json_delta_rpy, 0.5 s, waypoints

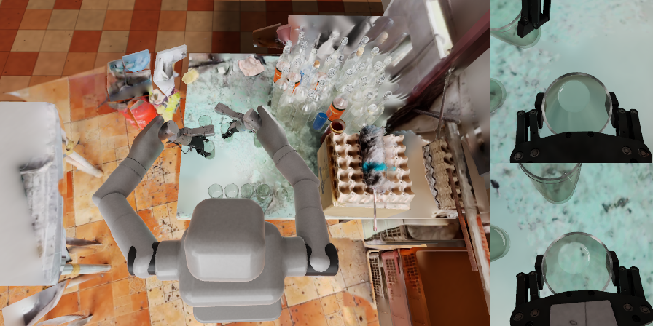R 593 44 100, 27 47 -84, 87 -49 1, 63. L 500 136 100, 11 -54 -84, -98 -18 -1, 63. Camera -19 -21 1282, 35 -1 -94, 0 -100 2

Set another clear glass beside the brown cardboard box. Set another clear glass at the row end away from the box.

{"right": {"position": {"x": -12.1, "y": -9.8, "z": 22.0}, "rotation": {"roll": -0.1, "pitch": 0.3, "yaw": -0.1}, "grip": 0.75}, "left": {"position": {"x": -14.5, "y": 1.6, "z": 19.6}, "rotation": {"roll": 0.0, "pitch": 0.5, "yaw": -0.3}, "grip": 0.77}}
